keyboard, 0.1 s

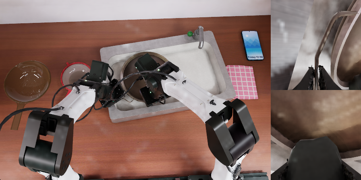R 67 829 304, -3 100 9, 91 -1 42, 47. L -60 858 325, 49 85 22, 73 -53 44, 4. Camera 909, -1 93 38, 100 1 0

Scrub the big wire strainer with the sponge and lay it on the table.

R> a10 r1 w3 k1 j2 x42 L> s1 x4
